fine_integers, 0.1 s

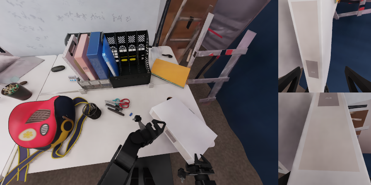R 194 -252 108, 95 -1 -30, 30 -19 94, 53. L 302 -86 163, 40 -78 -48, 35 -35 87, 79. Base. Camera 218 25 673, 50 -1 -87, 0 -100 1
19443,-25171,10784,15940,13061,11523,5305,30158,-8598,16254,19760,6342,1989,7923,0,0,0

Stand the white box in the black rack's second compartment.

19505,-25507,11973,16597,13120,11664,1344,30062,-8852,15743,19836,6371,1917,8034,0,0,4
